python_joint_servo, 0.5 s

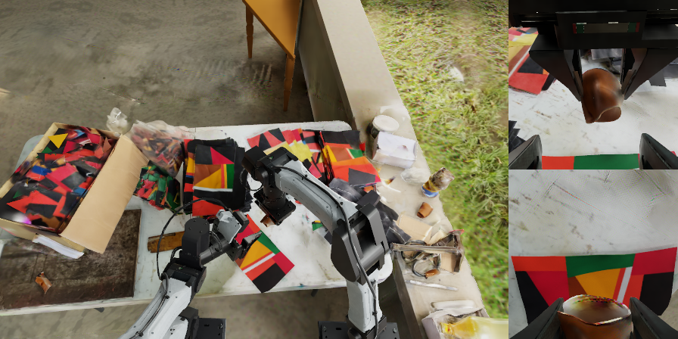R joints 39 114 102 -81 1 89, 289 -1 129, -3 -4 -100, -77 -63 5, 41. L joints -16 50 14 14 33 10, 248 66 147, 60 -74 -31, -77 -64 3, 63. Camera -122 45 970, 56 1 -83, 2 -100 0
right.servo_j([0.673, 1.994, 1.787, -1.413, 0.010, 1.559])
right.gripper.move(0.041)
left.servo_j([-0.271, 0.873, 0.241, 0.252, 0.582, 0.180])
left.gripper.move(0.063)

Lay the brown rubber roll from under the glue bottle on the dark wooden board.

right.servo_j([0.687, 1.980, 1.824, -1.429, 0.034, 1.595])
right.gripper.move(0.036)
left.servo_j([-0.278, 0.859, 0.225, 0.315, 0.602, 0.175])
